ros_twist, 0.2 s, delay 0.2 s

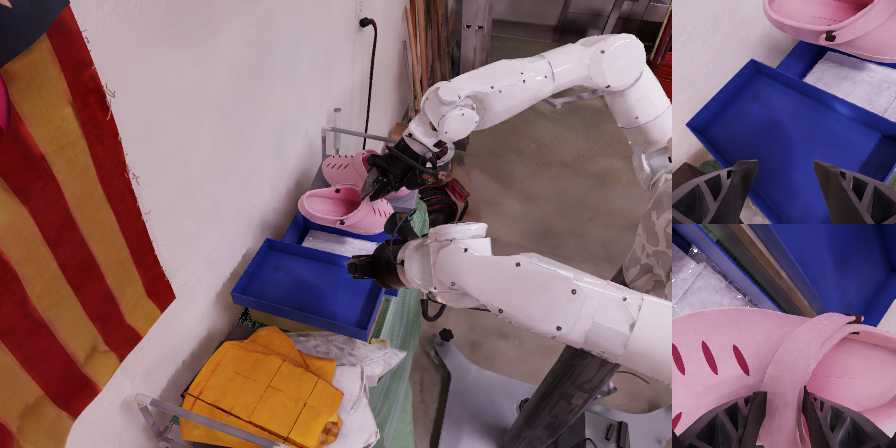R 604 19 239, 52 25 -82, 60 57 56, 23. L 546 257 273, 61 -39 -69, -73 -62 -30, 42. Camera 421 763 889, 24 -68 -70, -94 -33 0

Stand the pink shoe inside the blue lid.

right_twist: {linear: {x: -0.063, y: 0.011, z: 0.049}, angular: {x: -0.20, y: -0.06, z: 0.64}}
right_gripper: {position: 0.000}
left_twist: {linear: {x: -0.030, y: -0.041, z: 0.034}, angular: {x: 0.22, y: -0.19, z: -0.61}}
left_gripper: {position: 0.042}
